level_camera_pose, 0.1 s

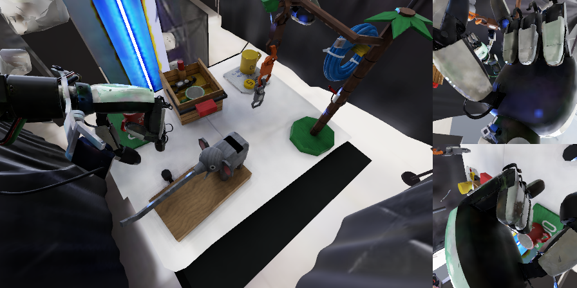R -130 343 193, 13 97 -22, -84 -1 -54, 31, tips 14 100 78, 16 43 82, 15 73 13, 34 72 4, 50 73 -9. L 186 185 408, -9 74 -67, -24 -66 -71, 32, tips 35 -104 68, 35 -45 70, 19 -73 9, 32 -72 -5, 47 -70 -19. Camera 402, 2 85 52, 100 -2 0
R468586298513597478416499446031t500500500i500500500m500500500r500500500l500500500 L546546352491574433476434429032t500500500i500500500m500500500r500500500l500500500

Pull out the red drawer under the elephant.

R471587295514596475418498443038i500501500 L546546352491574433476434429037t500501500i500499500
